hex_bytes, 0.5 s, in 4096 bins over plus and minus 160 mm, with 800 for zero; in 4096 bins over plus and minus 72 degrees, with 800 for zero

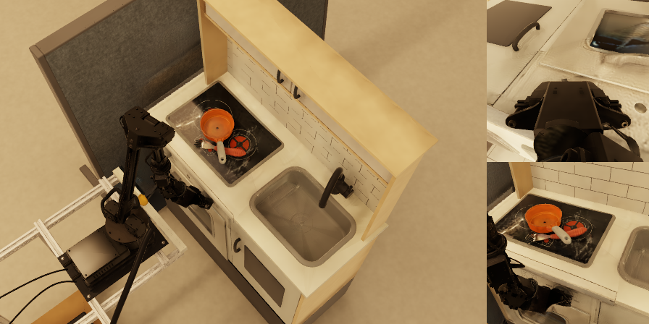R -105 1452 633, 54 84 4, -61 36 71, 39. Camera 1390, 0 89 46, 100 0 0

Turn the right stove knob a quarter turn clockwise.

8098077D58007EC7FD075
